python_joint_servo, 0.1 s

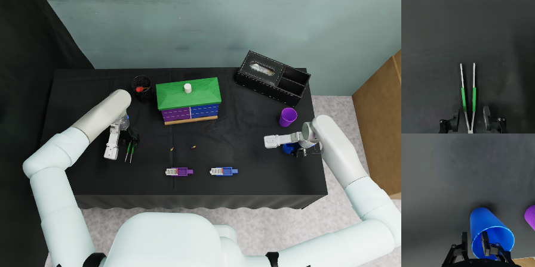R joints 67 71 -82 -90 -3 17 68, 418 -405 75, 11 1 -99, 99 1 11, 22. L joints -83 30 109 -55 35 -68 -43, 464 258 37, -16 2 -99, 13 99 0, 39. Camera 46 -43 1177, 37 0 -93, 0 -100 -1
right.servo_j([1.177, 1.241, -1.427, -1.567, -0.055, 0.289, 1.193])
right.gripper.move(0.022)
left.servo_j([-1.445, 0.524, 1.900, -0.960, 0.609, -1.189, -0.750])
left.gripper.move(0.039)

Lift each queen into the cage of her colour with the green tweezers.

right.gripper.move(0.026)
left.servo_j([-1.423, 0.502, 1.901, -0.924, 0.652, -1.190, -0.703])
left.gripper.move(0.038)
